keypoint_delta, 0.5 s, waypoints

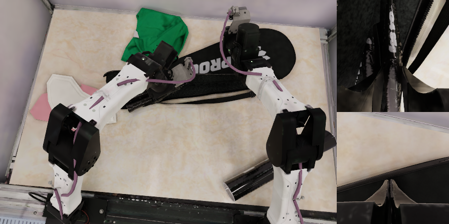R 218 724 467, -12 51 86, 99 -1 14, 0. L -30 741 257, 27 96 10, 42 -2 -91, 26. Camera 771, 0 97 25, 100 0 0

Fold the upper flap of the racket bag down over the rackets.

R501511499500505496500505496 L490504529489501517512500471
